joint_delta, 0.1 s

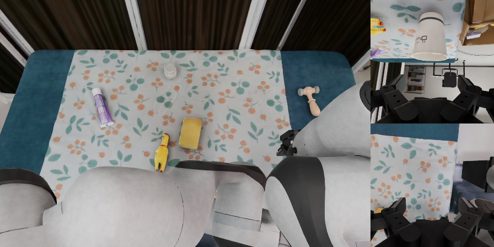R joints 1 -40 0 -154 1 113 45, 330 -242 305, -2 0 -100, -100 -2 2, 85. L joints -7 28 -53 -134 54 80 -40, 291 71 135, 25 88 -41, -97 26 -4, 85. Camera 211 -16 867, 41 0 -91, -3 -100 -1

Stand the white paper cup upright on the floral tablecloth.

L488498501520485491517501
